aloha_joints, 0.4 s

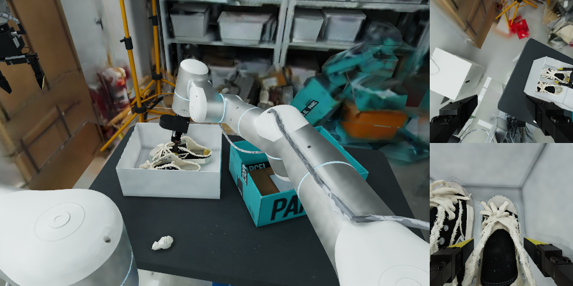R joints -117 -16 2 20 -56 21 21, 928 340 74, -5 26 -96, 98 17 0, 84. L joints 91 85 -39 61 108 -35 -89, 714 721 425, 1 -3 -100, 46 -89 3, 84. Camera 64 5 830, 77 15 -63, 19 -98 0
[1.582, 1.475, -0.682, 1.073, 1.883, -0.605, -1.550, 1.00, -2.036, -0.288, 0.040, 0.355, -0.981, 0.368, 0.370, 0.99]

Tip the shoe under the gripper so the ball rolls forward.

[1.582, 1.475, -0.682, 1.073, 1.883, -0.605, -1.550, 1.00, -2.115, -0.199, 0.036, 0.488, -0.875, 0.453, 0.359, 0.99]
